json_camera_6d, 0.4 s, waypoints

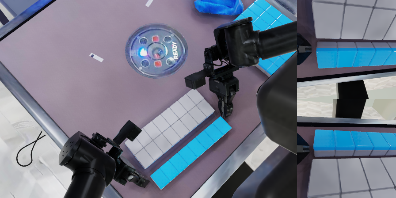R 253 43 997, 18 90 39, -46 -28 85, 0. L -15 249 921, 67 53 53, 45 28 -85, 0. Camera 972, 0 -34 -94
{"right": {"position": [0.253, 0.043, 0.997], "rotation": [-0.872, 0.332, -0.361, -0.456, -0.278, 0.845], "gripper": 0.000}, "left": {"position": [-0.015, 0.249, 0.921], "rotation": [0.598, -0.800, 0.050, 0.447, 0.281, -0.850], "gripper": 0.000}}

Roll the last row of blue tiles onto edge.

{"right": {"position": [0.263, 0.055, 0.993], "rotation": [-0.874, 0.330, -0.358, -0.452, -0.277, 0.848], "gripper": 0.000}, "left": {"position": [-0.005, 0.260, 0.920], "rotation": [0.595, -0.802, 0.053, 0.449, 0.276, -0.850], "gripper": 0.000}}
